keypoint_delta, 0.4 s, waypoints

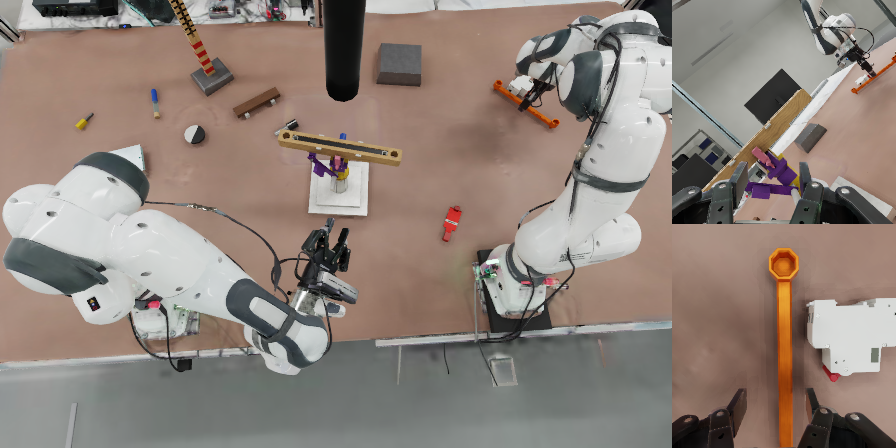R 658 1123 776, 1 100 0, 66 0 76, 55. L 2 886 260, 35 3 94, 66 70 -27, 48. Camera 1164, 0 96 29, 100 0 0

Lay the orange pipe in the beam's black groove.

R502511505495500502504498506 L500500500497497501503503499
